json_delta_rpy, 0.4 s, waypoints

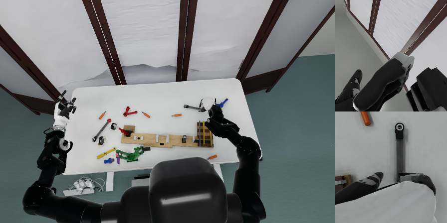R 584 -227 40, 13 46 -88, 96 -27 1, 23, tips -18 139 186, -14 179 189, -25 143 149, -46 148 144, -68 151 138. L 553 454 319, 68 -46 57, 70 63 -33, 97, tips 41 91 187, 35 212 182, 49 130 149, 69 135 140, 89 138 130. Camera -7 12 1143, 47 -3 -88, -7 -100 0

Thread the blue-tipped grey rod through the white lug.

{"right": {"position": {"x": 12.3, "y": 13.9, "z": -2.2}, "rotation": {"roll": 3.6, "pitch": -1.0, "yaw": -0.1}, "grip": 0.22, "thumb": {"thumb_x": 0.0, "thumb_y": -0.6, "thumb_z": 0.3}, "index": {"index_x": 0.0, "index_y": 0.6, "index_z": 0.0}}, "left": {"position": {"x": 0.0, "y": 0.1, "z": 0.0}}}
